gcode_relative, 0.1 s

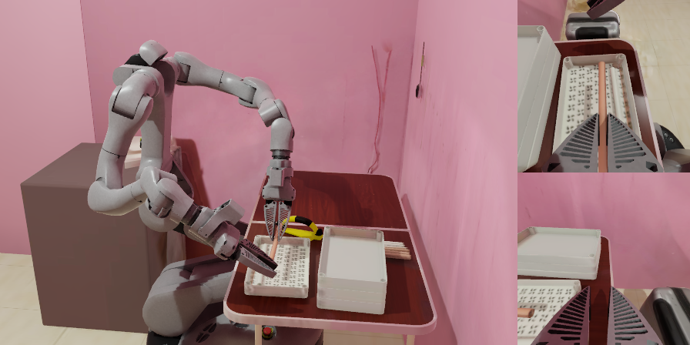R 435 -524 125, 82 1 -58, 0 -100 -1, 31. L 430 -273 92, -2 -47 -88, -100 7 -1, 13. Camera 530 -1766 849, -10 93 -34, 99 10 0

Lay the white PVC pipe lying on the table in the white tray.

T1 G91 G1 X0.0 Y0.0 Z0.0 A0.0 B0.0 C0.0 S32.0
T2 G91 G1 X-0.2 Y-6.8 Z-12.2 A0.1 B0.1 C1.0 S0.0
